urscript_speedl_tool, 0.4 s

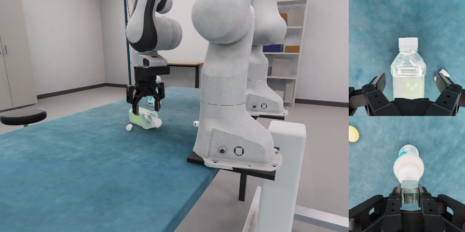R -89 72 1182, 21 98 -2, 1 2 100, 22. L -97 214 829, 1 100 0, -78 1 -63, 78. Camera 276, 0 27 96, 100 0 0

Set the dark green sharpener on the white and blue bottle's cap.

speedl(in_tool([0.004, 0.000, 0.010, 0.00, 0.00, 0.00]), a=5) # right
rq_move(255) # right
speedl(in_tool([-0.001, 0.000, 0.022, 0.00, 0.00, 0.00]), a=5) # left
rq_move(20) # left
